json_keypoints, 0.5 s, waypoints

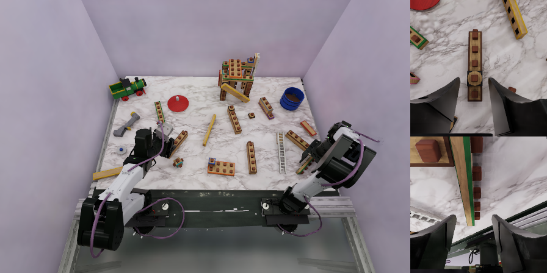R 183 -444 47, -1 1 -100, -75 -66 0, 63. L 272 210 87, 71 -48 -51, -56 -83 0, 48. Camera -161 69 939, 48 -3 -87, -1 -100 2
{"right": {"points": [184.5, -444.7, 166.8, 214.1, -416.0, 46.6, 151.6, -471.4, 47.0]}, "left": {"points": [186.3, 267.7, 148.0, 252.9, 181.5, 87.3, 291.2, 238.3, 87.1]}}

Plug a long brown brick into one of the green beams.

{"right": {"points": [187.6, -445.9, 139.3, 218.4, -418.5, 19.3, 156.9, -473.0, 19.2]}, "left": {"points": [200.1, 261.2, 117.4, 269.3, 175.6, 58.9, 306.7, 231.9, 59.7]}}
